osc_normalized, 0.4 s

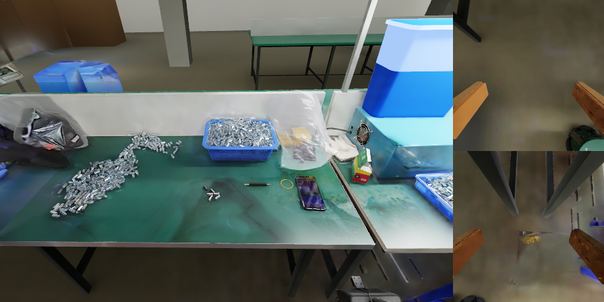R 511 -420 -258, 52 -1 -85, -2 -100 0, 72. L 431 419 -260, 49 2 -87, 2 -100 -1, 72. Base. Camera 224 -1 590, 80 -1 -60, -3 -100 -2

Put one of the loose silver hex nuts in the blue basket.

[0.000, 0.000, 0.000, 0.000, 0.000, 0.000, -1.00, 0.002, -0.108, 0.518, -0.109, 0.102, 0.258, 0.37, 0.000, 0.000, 0.001]
